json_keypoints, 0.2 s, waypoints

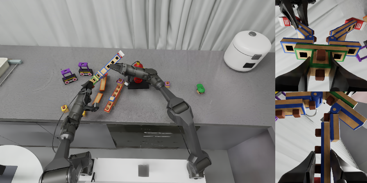R 443 163 225, 11 97 20, -70 -7 71, 26. L 335 271 197, 97 -22 4, 16 54 -83, 31. Camera -145 11 870, 55 1 -83, 3 -100 0
{"right": {"points": [430.3, 46.6, 200.9, 459.2, 165.1, 208.7, 427.1, 161.8, 241.5]}, "left": {"points": [217.9, 297.5, 192.7, 338.7, 284.4, 176.0, 330.8, 257.0, 218.3]}}

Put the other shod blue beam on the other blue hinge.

{"right": {"points": [424.8, 45.4, 212.7, 460.2, 165.3, 216.4, 411.3, 157.3, 267.0]}, "left": {"points": [221.2, 302.7, 187.4, 340.3, 286.3, 180.1, 338.1, 275.6, 196.8]}}
